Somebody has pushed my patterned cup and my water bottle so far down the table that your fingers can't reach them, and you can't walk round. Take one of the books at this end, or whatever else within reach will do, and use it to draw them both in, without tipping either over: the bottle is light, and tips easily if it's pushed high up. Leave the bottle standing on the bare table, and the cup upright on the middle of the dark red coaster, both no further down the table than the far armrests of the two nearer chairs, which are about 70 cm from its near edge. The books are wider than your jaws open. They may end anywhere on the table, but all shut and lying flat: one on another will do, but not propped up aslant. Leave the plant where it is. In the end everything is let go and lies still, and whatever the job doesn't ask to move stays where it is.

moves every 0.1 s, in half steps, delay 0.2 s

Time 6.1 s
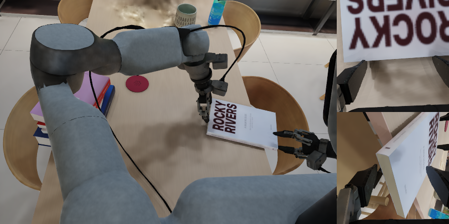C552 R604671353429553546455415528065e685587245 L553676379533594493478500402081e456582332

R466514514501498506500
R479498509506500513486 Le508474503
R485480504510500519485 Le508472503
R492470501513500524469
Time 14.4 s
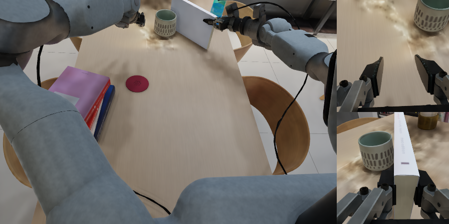C552 R549644481430534563568505573019e615596347 L480641456505572569600500493041e445560321

R440498450500476500490 L501504522e528496518
R447500455500478500490 L499500512e519488508
R459500459500480500490 L497498506
R469500470500486500490 L496494503
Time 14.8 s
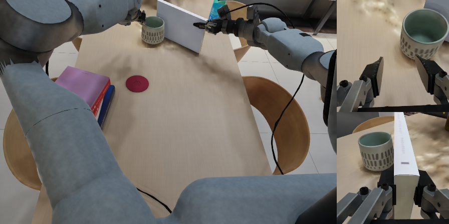C552 R538644472421534551556505583019e612596348 L480643461505573569600499494041e450562325

R482500482500492500490 L500496502
R491500493 L500496502
R493500495 L500496502
R494500497
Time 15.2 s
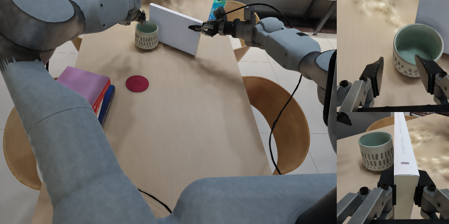C552 R533644467417534544548504587019e611596348 L480643462504573569600500494041e451562325

R496500498
hold
hold
hold
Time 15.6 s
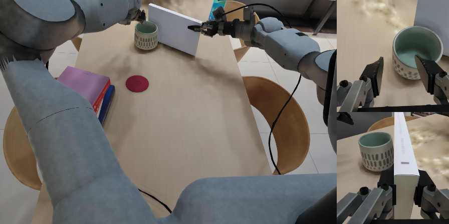C552 R533644466417534544548504588019e611596348 L480643462504572569600500494041e451562326

R505500505500502498490 L499506508
R515500512500504498490 L498514516
R538500517502512496490 L496534532500498502500
R564500522504520497490 L493548543
R584498504504528497490 L492554545
R586498488502532498490 L487552543
